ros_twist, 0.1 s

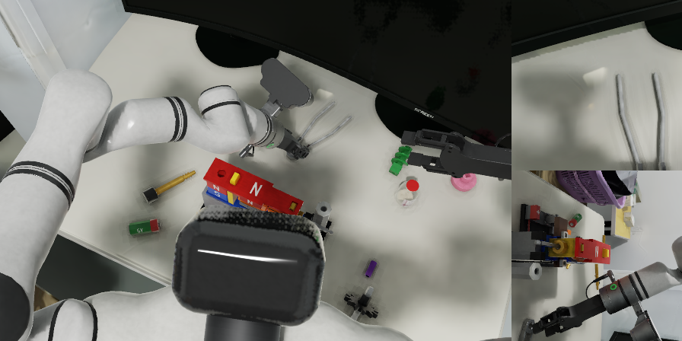R 345 -204 282, 26 88 -38, 5 38 92, 52. L 459 -31 49, 38 -33 -86, -66 -75 1, 41. Camera -44 -20 981, 42 5 -91, 13 -99 0

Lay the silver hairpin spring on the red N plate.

right_twist: {linear: {x: 0.000, y: 0.000, z: 0.000}, angular: {x: 0.00, y: 0.00, z: 0.00}}
right_gripper: {position: 0.052}
left_twist: {linear: {x: 0.032, y: -0.012, z: -0.055}, angular: {x: 0.01, y: 0.08, z: 0.17}}
left_gripper: {position: 0.041}
